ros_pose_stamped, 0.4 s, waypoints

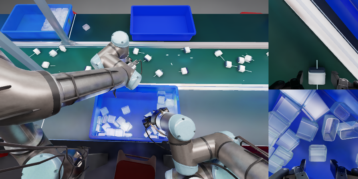R 248 -78 53, 35 24 -91, -57 82 0, 54. L 525 85 26, 6 6 -100, -73 69 0, 61. Camera 74 -7 765, 41 2 -91, 2 -100 -1
right_pose: {position: {x: 0.2485, y: -0.0777, z: 0.0532}, orientation: {x: -0.291, y: 0.932, z: 0.066, w: 0.207}}
right_gripper: {position: 0.0543}
left_pose: {position: {x: 0.5254, y: 0.0851, z: 0.0262}, orientation: {x: -0.395, y: 0.917, z: 0.017, w: 0.041}}
left_gripper: {position: 0.0610}

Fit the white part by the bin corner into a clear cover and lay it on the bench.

right_pose: {position: {x: 0.2476, y: -0.0772, z: 0.0083}, orientation: {x: -0.292, y: 0.932, z: 0.067, w: 0.204}}
right_gripper: {position: 0.0546}
left_pose: {position: {x: 0.5193, y: 0.0796, z: -0.0190}, orientation: {x: -0.397, y: 0.917, z: 0.018, w: 0.041}}
left_gripper: {position: 0.0624}
